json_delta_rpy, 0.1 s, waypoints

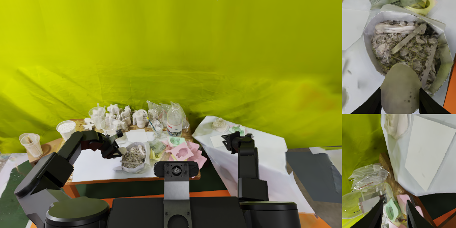R 589 -302 101, 75 40 -52, -47 -23 -85, 28. L 518 237 90, 24 -55 -80, -92 -39 -1, 42. Camera -175 36 961, 74 -5 -67, -4 -100 3

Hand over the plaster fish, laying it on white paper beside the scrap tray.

{"right": {"position": {"x": 11.4, "y": -11.3, "z": -8.1}, "rotation": {"roll": -1.9, "pitch": 2.5, "yaw": -2.3}, "grip": 0.16}, "left": {"position": {"x": 4.0, "y": 20.2, "z": -12.5}, "rotation": {"roll": 4.1, "pitch": 2.4, "yaw": 3.1}, "grip": 0.32}}
